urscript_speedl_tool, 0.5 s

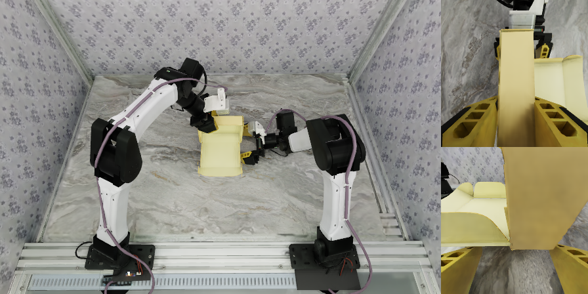R 62 820 488, -97 24 2, 3 1 100, 92. L -24 712 510, 56 83 0, -1 0 -100, 37. Camera 855, -1 86 50, 100 1 0

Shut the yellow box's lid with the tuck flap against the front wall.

speedl(in_tool([0.006, -0.002, 0.003, 0.00, 0.00, 0.00]), a=5) # right
rq_move(0) # right
speedl(in_tool([-0.015, 0.003, 0.019, 0.00, 0.00, 0.00]), a=5) # left
rq_move(164) # left
